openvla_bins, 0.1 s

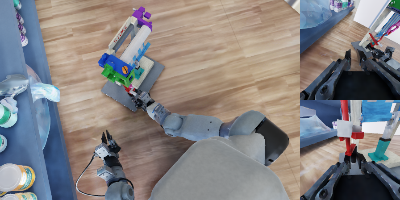R -107 -53 1403, -72 -56 41, 67 -72 20, 18. L -190 141 1245, -28 -69 67, 82 -53 -21, 17. Camera 1433, 0 -27 -96

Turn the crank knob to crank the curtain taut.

126 130 127 128 128 128 0 128 128 128 128 128 128 41
